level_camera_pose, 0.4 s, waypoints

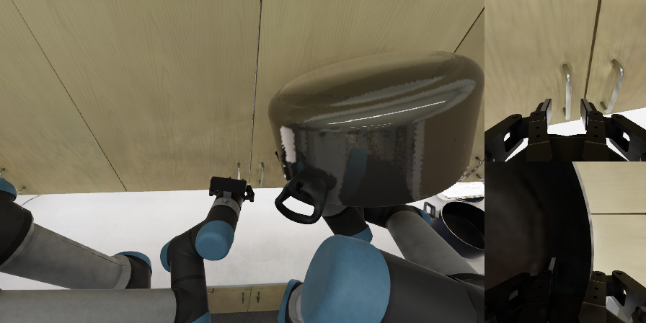R 106 349 387, -58 -64 50, -49 77 40, 17. L -10 620 461, 14 44 88, 99 -1 -16, 36. Camera 1074, 1 75 67, 100 -2 0
R526587347442436550451577540017 L497655365514544588599499484036

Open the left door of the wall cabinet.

R526587347442436550451577540000 L499657368514544588599499484036
